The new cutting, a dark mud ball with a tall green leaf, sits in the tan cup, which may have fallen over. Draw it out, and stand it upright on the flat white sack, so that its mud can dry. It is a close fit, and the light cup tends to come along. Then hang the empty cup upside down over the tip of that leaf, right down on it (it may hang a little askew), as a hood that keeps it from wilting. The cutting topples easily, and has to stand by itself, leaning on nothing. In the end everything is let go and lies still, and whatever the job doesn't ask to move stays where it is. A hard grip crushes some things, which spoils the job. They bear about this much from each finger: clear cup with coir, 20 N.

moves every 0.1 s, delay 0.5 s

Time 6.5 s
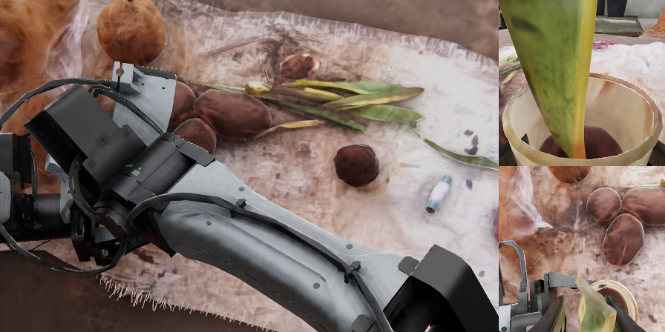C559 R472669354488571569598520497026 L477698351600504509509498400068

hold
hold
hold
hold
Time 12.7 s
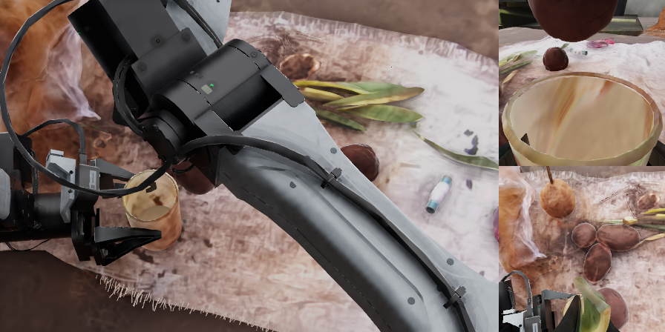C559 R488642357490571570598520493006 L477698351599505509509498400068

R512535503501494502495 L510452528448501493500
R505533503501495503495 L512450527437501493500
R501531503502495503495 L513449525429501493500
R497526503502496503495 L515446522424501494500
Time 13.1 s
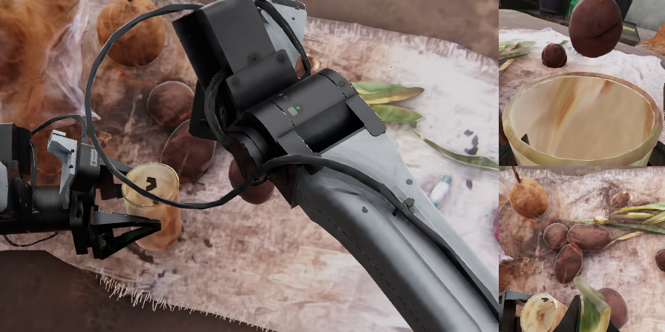C559 R504649357492572569598519491006 L477694352599507508510474404068

R495523502503496503495 L515443519422501494500
R494517502502497503495 L516441511420500496500
R495513501502497503495 L515439505418500497500
R495509501502498502495 L515435497418500498500
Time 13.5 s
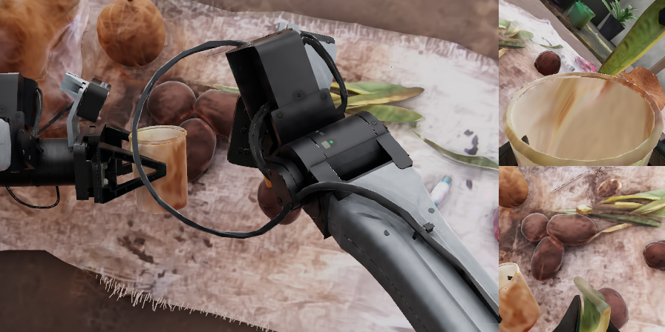C559 R511661357492573568598518493006 L481682361600507503507420440068

R496510500501498502495 L515433493418500499500
R497509499 L513436487423501500500
R497508499 L512439483427501500500
R497507498 L509446481438501500500
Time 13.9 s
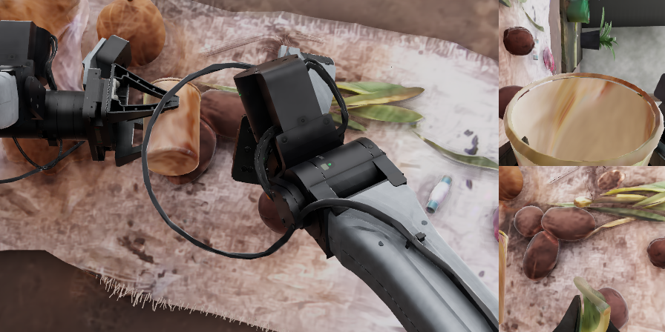C559 R511667357490572568598519494006 L485670366600507499507401510068

R497507498 L507452479447501500500
R498508497 L505459482462500500500
R498508497 L504464485473501499500
R498506497 L503470490487501498500
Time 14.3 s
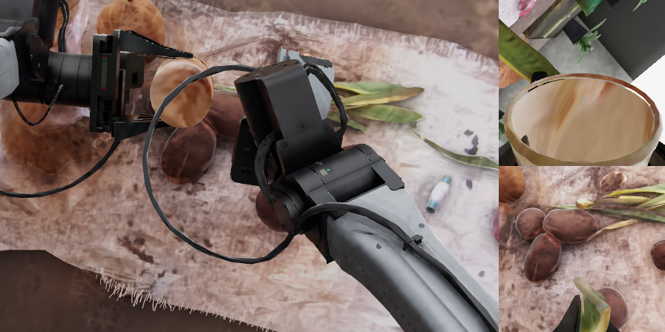C559 R510668358490571570598520495006 L489653364600507493509448585068

R498503498 L503475494496501497500
R498503499 L502478496503501497500
R499503499 L502479497507501496500
R499503499 L502479497509501496500
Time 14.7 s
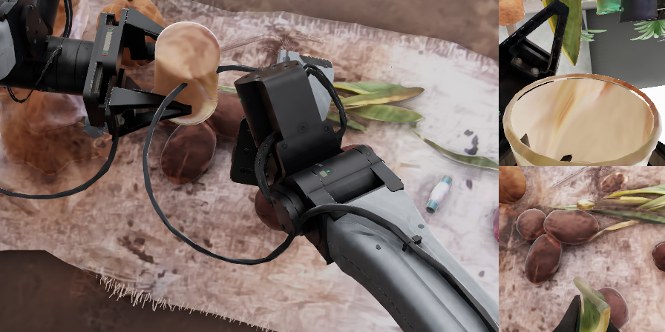C559 R510669358489571570598520495006 L491645360599507491510494599068

R499503499 L502480497510501496500
R499503500 L502482498509501496500
R499502500 L502488500507501497500
R499502500 L501494501503501497500
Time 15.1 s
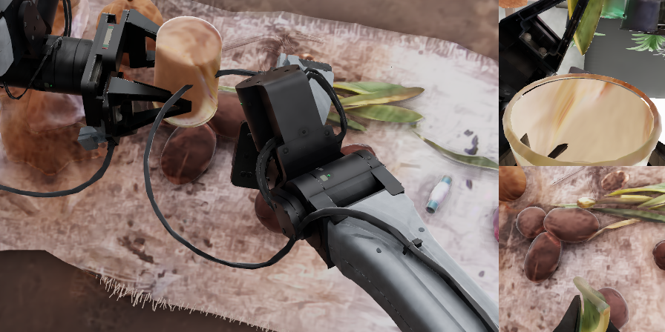C559 R510669358489571570598520496006 L491644359599507490509510599068

R499502500 L501498501
R499502499
R499502500
R499502499
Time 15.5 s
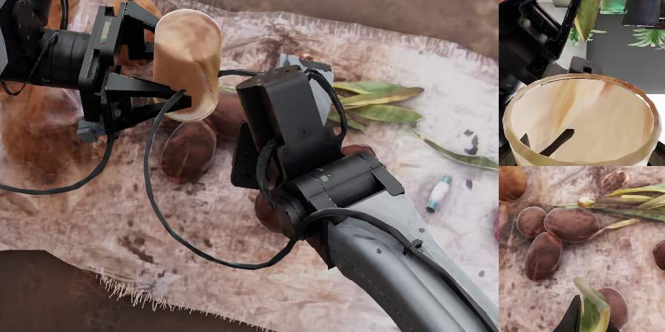C559 R510669358488570570598520496006 L491640358599507490509503600068

R499502500 L500502500
R499502500 L500502499
R499502500 L500502499
R499502500 L500502499
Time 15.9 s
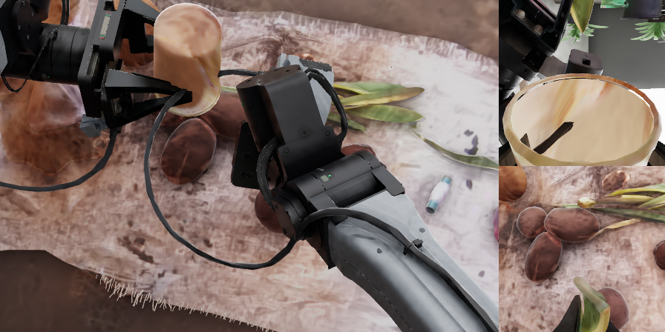C559 R510669358488570570598520496006 L491638359599505490510500599068

R499502500 L500502499
R499502500
R500502500
hold
hold
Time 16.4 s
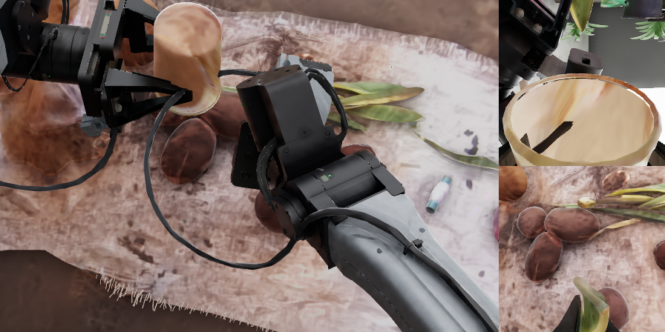C559 R510669358488570570598520496006 L491638359599504490510501599068

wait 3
R500502499499500500528
R500501499499500500528
R501501499499500499521
R504499499
R505498499
R504498499
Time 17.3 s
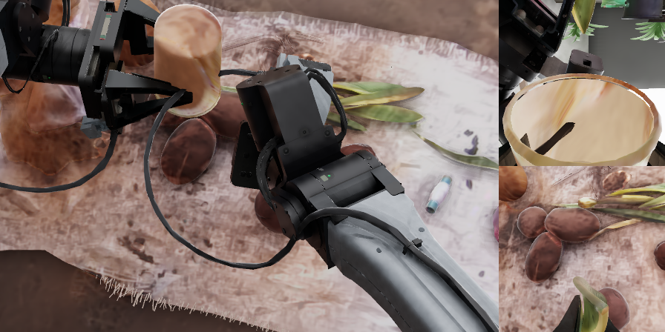C559 R510669358488570570598521496009 L491639358599504490510501599068

R504498499501501498512
R505497499501501498512
R505492494501501499521
R505488489501501499515 L501500501
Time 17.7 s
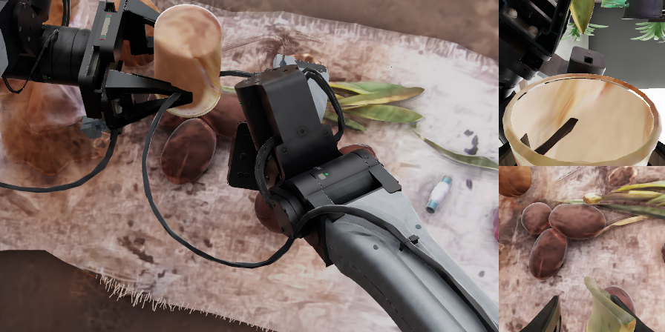C559 R509670358486571569597522498033 L491639358599504490510501599068

R505476480501501500519 L507500502500503500500
R505469474501501500512 L514500503501505500500
R504460465500500500507 L526500504501509500500
R504455460 L535501508501512500500
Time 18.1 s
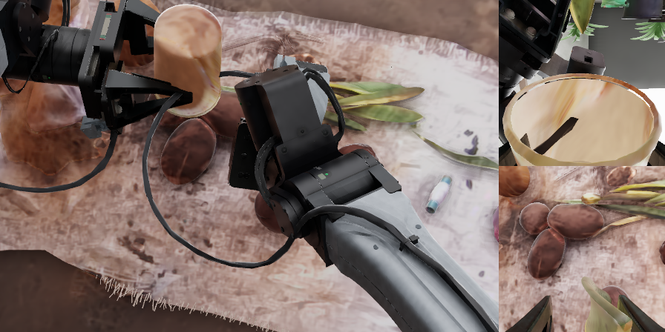C559 R509670358487571569598521497048 L491639358599504490510501599068

R508455453 L542503507501513500500
R512457449498502499500 L544505504501514500500
R516468453497502498500 L540505500501513500500
R518477459496503497500 L536504500501511500500
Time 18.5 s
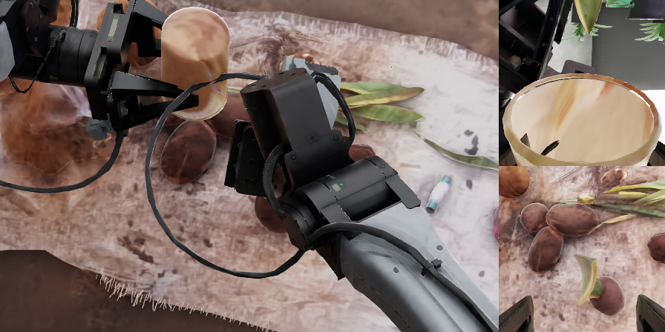C559 R511662351487570570598521497070 L495638357599504485515502599068

R516490472495503496500 L526504500501508500500
R511498482496502497500 L519504501501505500500
R507503490497502497500 L510504503
R504502494 L505504505
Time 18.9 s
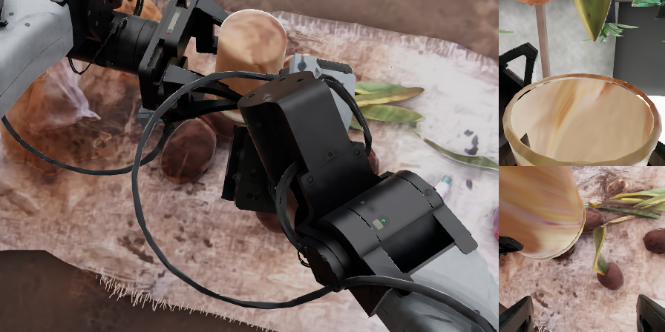C559 R511644337484567572597524499070 L510639356595504468531502595068

R501500497 L503504507
R501499498 L502504508
L502504507
L502505506
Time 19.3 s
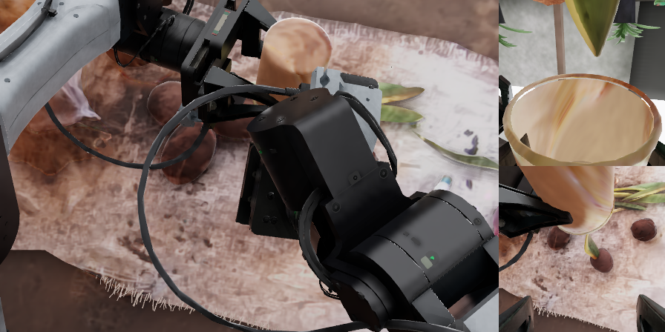C559 R514641331487570571598522497070 L517639354592504461539502592068

R499498499 L502505506
R500498500 L501505505
L501504504
L500502502
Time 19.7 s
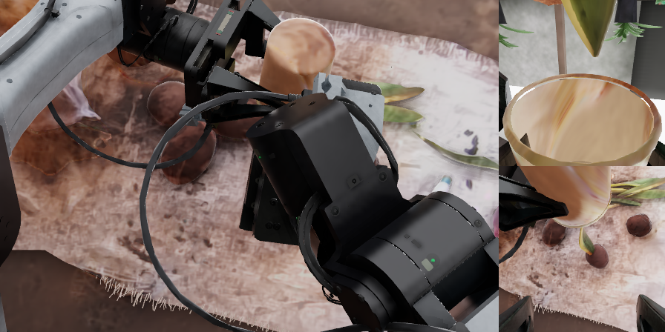C559 R515642330489571570598520496070 L517639354592504461539501592068

hold
hold
hold
hold
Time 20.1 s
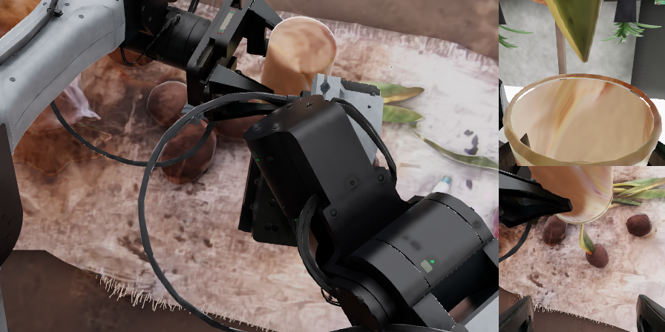C559 R515642329489571570598520496070 L518640355592504461539501592068

L499503500
L499506501
L498514501
L498522501
L496531500
L494537499499499501500
L493540499
L492538500
L494527501501498500500
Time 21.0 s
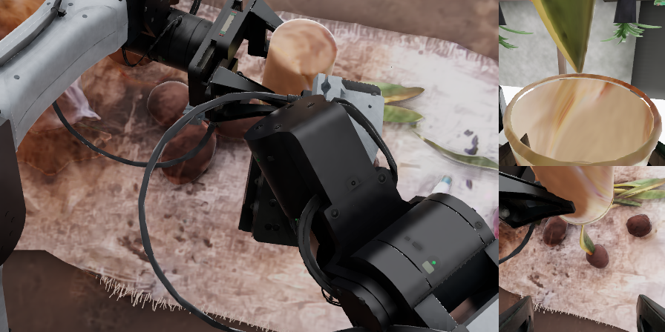C559 R515641329488571570598520496070 L518641356592504461539500592068

L494523500
L494521499
L495519500
L495517501
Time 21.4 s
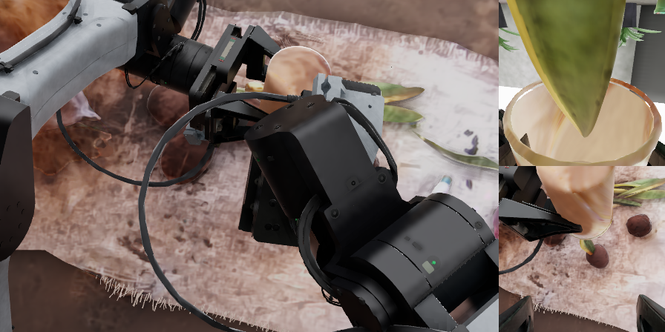C559 R515641329488571570598520496070 L517652355592504461539502592068

L496516502
L495516501
L496514500
L495513500500498500500
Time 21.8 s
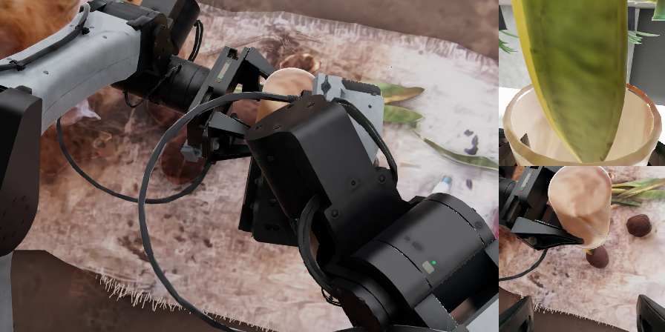C559 R515641329488571570598520496070 L516659355592505461539503592068

L495513500
L496512500
L496507501
L497503501
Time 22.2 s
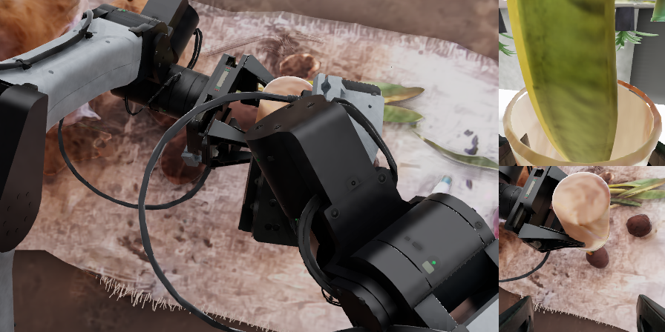C559 R515641329488571570598520496070 L516662355592505462538501592068

L497501500
L496501499
L496500498
L496500498
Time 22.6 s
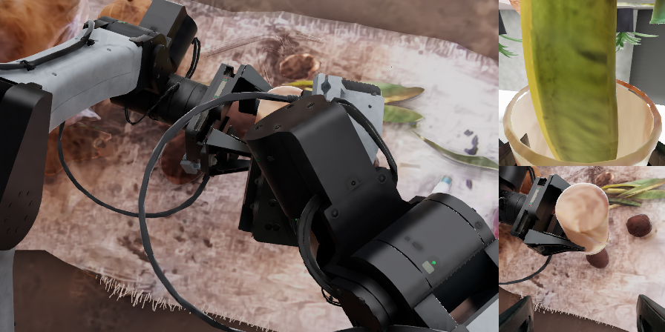C559 R515641329488571570598520496070 L515666355592504462538501593068

L496500498
L498500499
hold
hold
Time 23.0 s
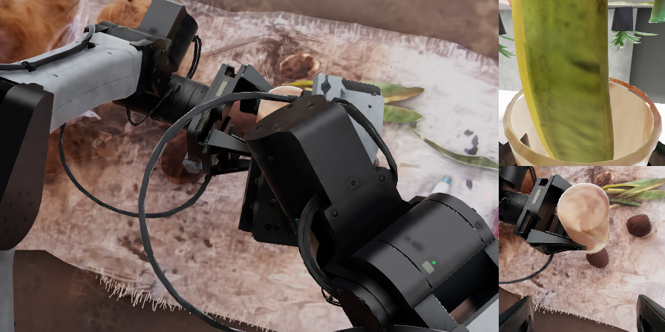C559 R515641329488571570598520496070 L515666355593504462538500593068

hold
hold
hold
hold
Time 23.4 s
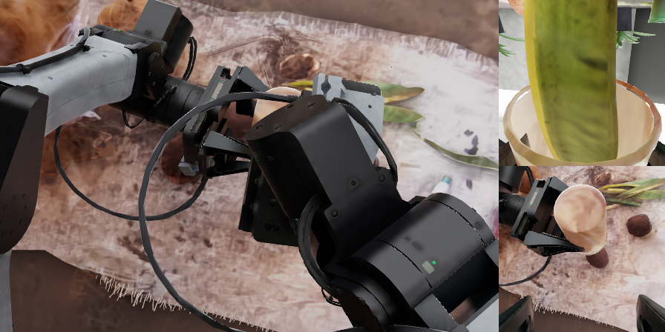C559 R515641329488571570598520496070 L515666355593504463537501593068

hold
hold
L500500500500500500531
L500500500500500500531
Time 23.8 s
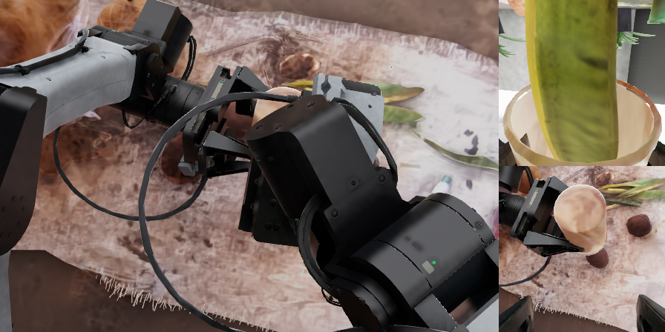C559 R515641329488571570598520496070 L515666355593504463537501593068

L500499500500500500518
L500497500
L500497500
L500497500
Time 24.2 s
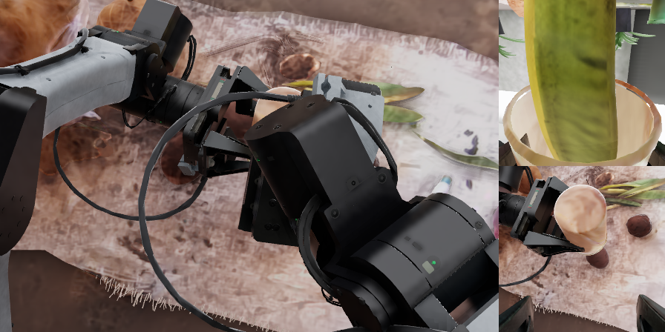C559 R515641329488571570598520496070 L515667355593505463537501593074

L496497501500499499500
L493496502
L483496505500495499500
L476496506500492499500
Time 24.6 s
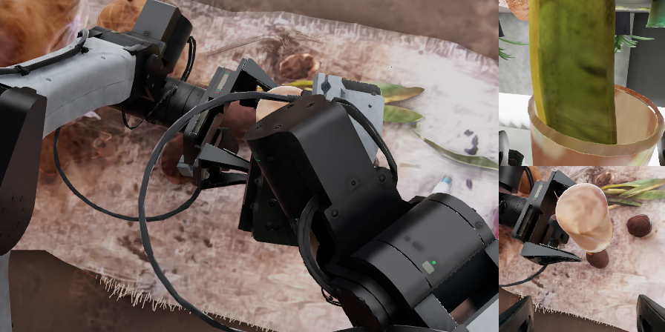C559 R515641330488571570598520496070 L515667355593506464536501593097

L465494506501489498500
L458494504501487498500
L455494503502485498500
L454495500502484498500
L464496497502488498500
L474496497502491499500
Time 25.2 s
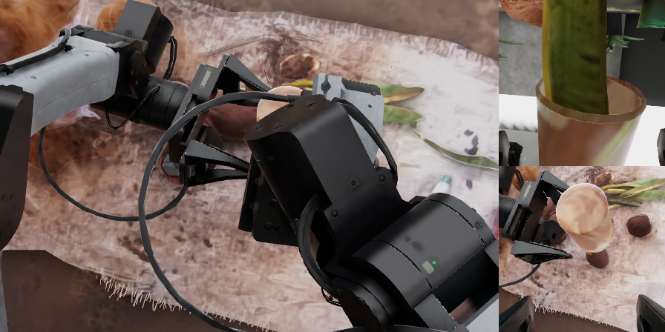C559 R515641330488571570598520496070 L507667357596506471529503596097

L488497499501496499500
L496499499
hold
hold
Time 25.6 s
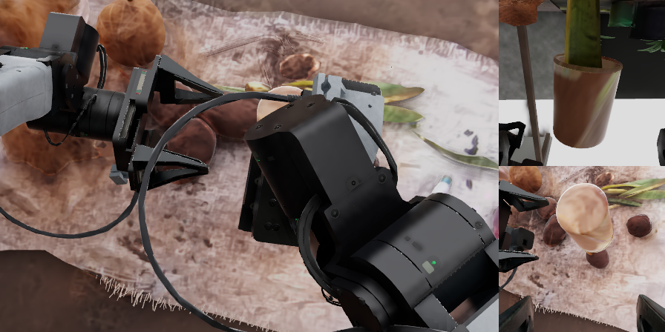C559 R515641330488571570598520496070 L493666358599506487513503599097

hold
hold
hold
hold
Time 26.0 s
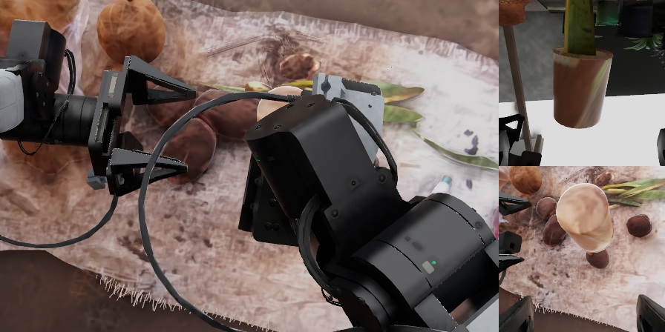C559 R515641330488571570598520496070 L488665358600506493507502600097

hold
hold
hold
hold
hold
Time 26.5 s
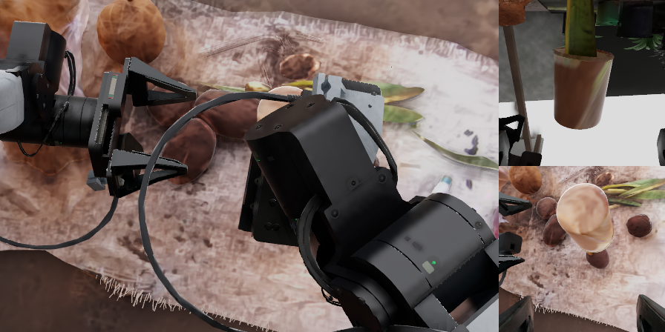C559 R515641330488571570598520496070 L488665358600506493507502600097

hold
hold
hold
hold
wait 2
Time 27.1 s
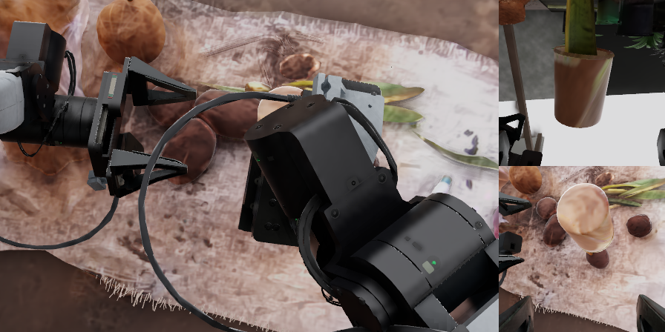C559 R515641330488571570598520496070 L488665358600505493507501600097

done
